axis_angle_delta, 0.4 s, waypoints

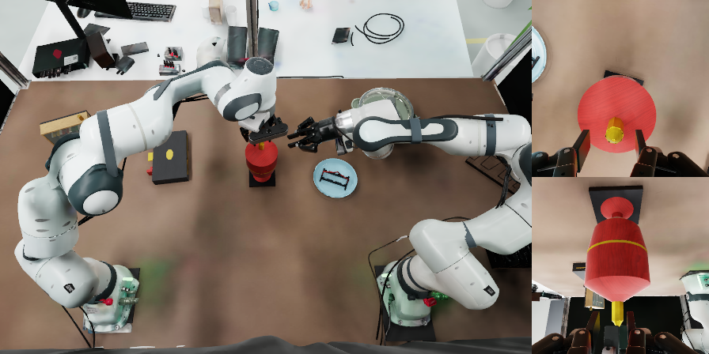R 446 -127 268, -1 87 -49, -100 -1 0, 32. L 442 -21 279, -1 0 -100, -30 95 0, 51. Camera -150 -28 1208, 44 -1 -90, -1 -100 0

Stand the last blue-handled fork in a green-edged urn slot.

right position: 0.0 0.0 0.0; rotation: -0.77 -0.32 0.55 0.7; gripper: 3.1
left position: -0.1 0.2 8.9; rotation: 0.45 0.28 0.85 0.3; gripper: 5.0
